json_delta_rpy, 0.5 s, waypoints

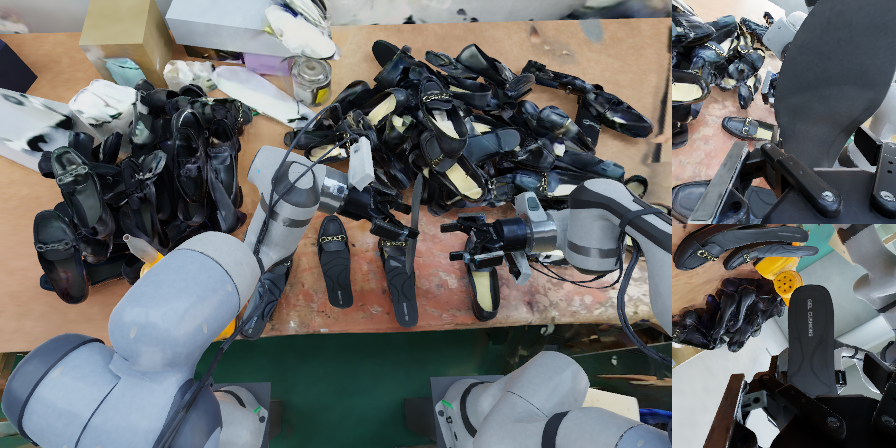R 342 -203 301, -4 99 -13, -88 3 47, 88. L 370 -128 351, -22 -91 -36, -88 3 48, 78. Camera 51 53 1123, 38 -2 -92, -3 -100 1

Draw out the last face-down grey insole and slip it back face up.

{"right": {"position": {"x": 6.4, "y": 11.8, "z": -2.0}, "rotation": {"roll": 2.1, "pitch": -0.9, "yaw": 0.3}}, "left": {"position": {"x": 0.7, "y": -0.3, "z": 0.0}, "rotation": {"roll": 0.0, "pitch": -0.5, "yaw": -0.7}, "grip": 0.42}}
